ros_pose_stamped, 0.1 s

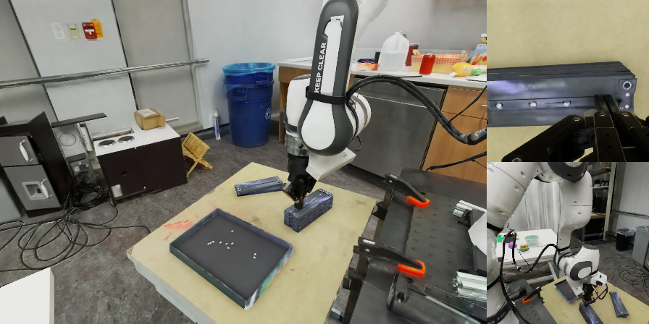R 405 -52 -45, 0 0 -100, 29 96 0, 5. Camera 180 489 398, 54 -70 -47, -81 -59 -4
pose: {position: {x: 0.4052, y: -0.0517, z: -0.0445}, orientation: {x: -0.144, y: -0.990, z: 0.001, w: 0.002}}
gripper: {position: 0.0048}

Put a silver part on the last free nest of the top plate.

pose: {position: {x: 0.4062, y: -0.0520, z: -0.0463}, orientation: {x: -0.132, y: -0.991, z: 0.001, w: 0.002}}
gripper: {position: 0.0000}
